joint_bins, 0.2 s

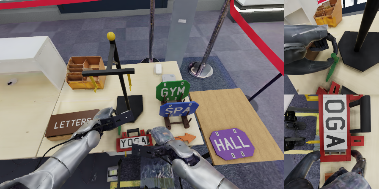R joints -26 -8 52 -58 39 1 8, 390 -58 10, 1 32 -95, 100 6 3, 52, tips 72 90 130, 64 162 132, 38 110 68, 21 117 74, -1 120 70. L joints -40 -5 -37 -34 -38 -2 10, 497 93 38, 4 -40 -92, -98 -17 4, 12, tips 54 -119 125, 41 -140 134, 17 -115 74, -1 -124 83, -22 -128 77. Camera 227 -36 638, 58 0 -82, -4 -100 -3

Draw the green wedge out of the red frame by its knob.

128 128 128 128 128 128 128 20 128 128 128 128 128 128 128 128 128 128 128 128 128 128 128 127 128 128 129 128 128 128 0 128 128 128 128 128 128 128 128 128 128 128 128 128 128 128
